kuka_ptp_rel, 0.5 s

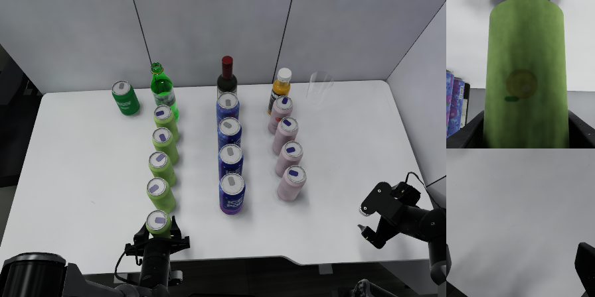R joints -27 57 -29 20 47 -91, 198 -353 147, 43 5 -90, 70 -65 30, 99. L joints -89 93 -17 78 63 19, 188 164 101, 84 7 -53, -9 100 -1, 57. Camera -3 11 870, 46 -1 -89, -2 -100 0

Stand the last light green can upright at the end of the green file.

R: GRIP(99.4)
L: PTP_REL {A1 -0.16, A2 0.41, A3 0.17, A4 0.11, A5 0.21, A6 -0.68}
L: GRIP(41.5)
